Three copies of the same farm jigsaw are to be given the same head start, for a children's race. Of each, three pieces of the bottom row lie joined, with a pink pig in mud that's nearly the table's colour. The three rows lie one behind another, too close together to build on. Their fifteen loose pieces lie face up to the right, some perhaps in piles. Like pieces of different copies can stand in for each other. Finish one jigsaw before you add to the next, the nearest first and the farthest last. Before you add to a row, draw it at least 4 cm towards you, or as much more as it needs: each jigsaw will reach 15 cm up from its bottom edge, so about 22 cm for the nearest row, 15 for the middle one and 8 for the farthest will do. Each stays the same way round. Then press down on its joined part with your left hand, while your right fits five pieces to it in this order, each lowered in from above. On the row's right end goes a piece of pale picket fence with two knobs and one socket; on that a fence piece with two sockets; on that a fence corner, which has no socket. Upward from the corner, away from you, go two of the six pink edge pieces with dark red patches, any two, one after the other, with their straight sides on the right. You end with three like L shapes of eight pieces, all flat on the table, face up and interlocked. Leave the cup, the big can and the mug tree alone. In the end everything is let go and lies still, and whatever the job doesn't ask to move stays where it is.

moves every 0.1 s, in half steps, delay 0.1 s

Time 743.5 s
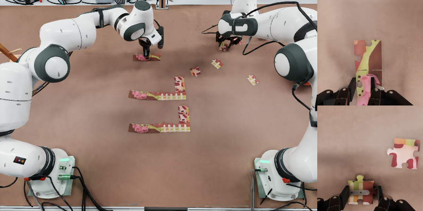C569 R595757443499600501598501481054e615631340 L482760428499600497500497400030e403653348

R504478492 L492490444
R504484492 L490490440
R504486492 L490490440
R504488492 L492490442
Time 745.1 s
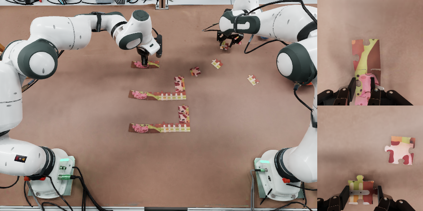C569 R596754442499600499598500481054e616629339 L480760415499600498500498400030e398642346

L504492478
L504492478
L504492478
L502492480
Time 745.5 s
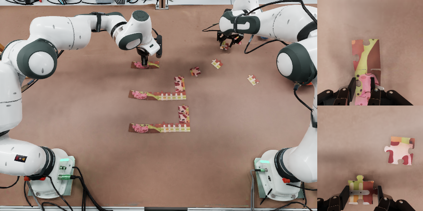C569 R596754442500600499598500481054e616629339 L480760414499600497501497400030e398641346

L502492488
L500492496
L502492504
L502492508
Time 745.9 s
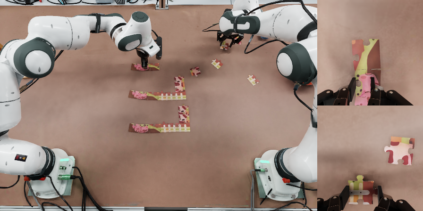C569 R596754442500600499598500481054e616629339 L480760411499600495501495400030e397640346

L502492508
L502494508
L502496506
L502498504
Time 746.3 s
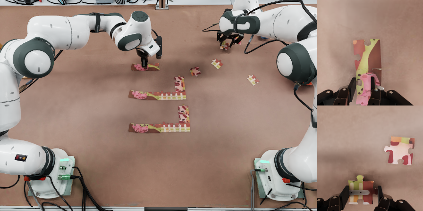C569 R596754442500600499598500481054e616629339 L480759412500600496501496400030e397640346

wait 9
L502494502
L502488502
L502476502
L500466500
R488502496500494500490 L498462498500500498482
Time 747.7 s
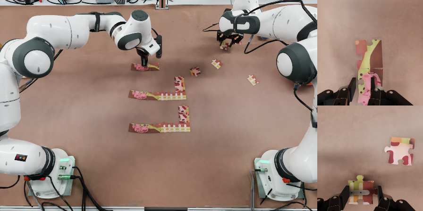C569 R596753442500600500598500481054e616629339 L480758413500600497501497400030e397639346

R476500492500488500490 L494462494498500498482
R442500480500468500490 L486472488496500494483
R412500470500450502490 L478484482496500492500
R372500454500426502490 L470494476496500486500
